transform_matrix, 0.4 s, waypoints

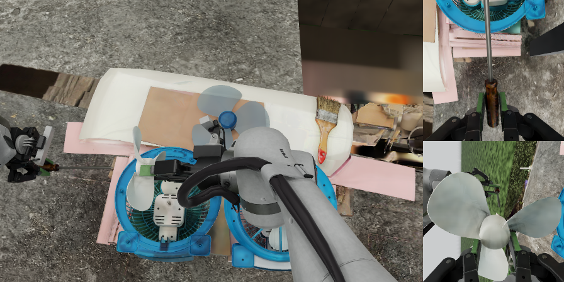R 368 160 378, -1 95 -30, 17 -30 -94, 39. L 383 431 284, 0 -30 -95, -100 0 0, 19. Camera 78 -7 1261, 39 5 -92, 12 -99 0
right matrix: 0.986 0.167 -0.013 0.368 0.063 -0.299 0.952 0.160 0.155 -0.940 -0.305 0.378; gripper: 0.039
left matrix: 0.004 -1.000 0.003 0.383 -0.952 -0.004 -0.305 0.431 0.305 -0.002 -0.952 0.284; gripper: 0.019

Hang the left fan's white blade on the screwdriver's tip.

right matrix: 0.989 0.146 -0.007 0.369 0.054 -0.315 0.948 0.154 0.136 -0.938 -0.319 0.367; gripper: 0.000
left gripper: 0.000
